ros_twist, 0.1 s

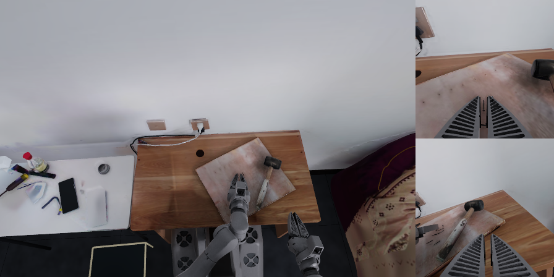R 316 -330 89, 93 -3 -37, -14 -95 -29, 11. L 532 -120 35, 84 -15 -52, -17 -99 0, 11. Camera 80 50 1302, 47 -2 -88, -6 -100 -1

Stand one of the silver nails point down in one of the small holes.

right_twist: {linear: {x: 0.000, y: 0.000, z: 0.000}, angular: {x: 0.00, y: 0.00, z: 0.00}}
right_gripper: {position: 0.012}
left_twist: {linear: {x: 0.001, y: -0.001, z: -0.019}, angular: {x: 0.00, y: 0.00, z: 0.00}}
left_gripper: {position: 0.012}
